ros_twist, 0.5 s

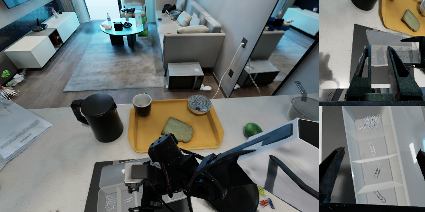R 269 102 113, 0 72 -69, 100 0 0, 89. L 179 312 288, 85 -15 -51, 10 -89 44, 19. Camera 170 37 573, 68 -1 -74, 0 -100 0

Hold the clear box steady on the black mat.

right_twist: {linear: {x: 0.044, y: -0.257, z: -0.007}, angular: {x: 0.62, y: 0.06, z: 0.40}}
right_gripper: {position: 0.095}
left_twist: {linear: {x: 0.083, y: -0.053, z: -0.035}, angular: {x: -0.70, y: 0.74, z: 0.50}}
left_gripper: {position: 0.018}
